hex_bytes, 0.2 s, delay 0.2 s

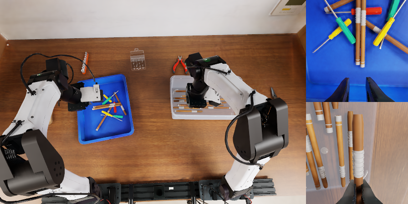R 167 713 266, -5 99 -15, 0 -15 -99, 7. L -260 691 273, 19 97 16, 15 14 -98, 19. Camera 794, 1 93 37, 100 -1 0

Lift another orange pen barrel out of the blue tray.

81681087D7A382B801FFF7D08158AE79E7C480DCF0
